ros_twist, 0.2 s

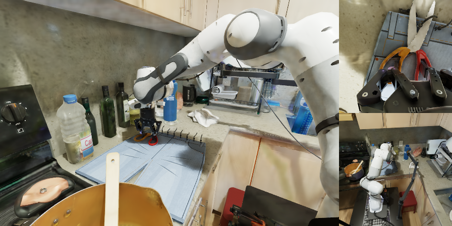R 668 -219 26, 1 0 -100, -97 -26 -1, 51. Camera 201 372 432, 47 -81 -34, -86 -51 1

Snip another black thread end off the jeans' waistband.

twist: {linear: {x: -0.002, y: 0.000, z: -0.006}, angular: {x: 0.00, y: 0.00, z: 0.00}}
gripper: {position: 0.072}
